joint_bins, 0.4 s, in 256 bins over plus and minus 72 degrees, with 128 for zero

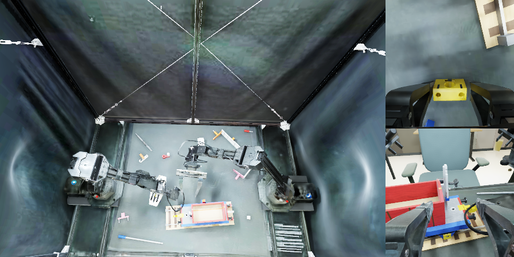R joints -21 40 -7 77 99 -125, -43 11 160, -99 9 -9, 10 100 -1, 59. L joints -4 6 40 0 42 9, -19 174 17, 0 -2 -100, -97 24 0, 45. Camera -229 15 1235, 45 -1 -89, 2 -100 2

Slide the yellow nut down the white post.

128 128 128 128 128 128 244 127 113 133 127 134 129 0
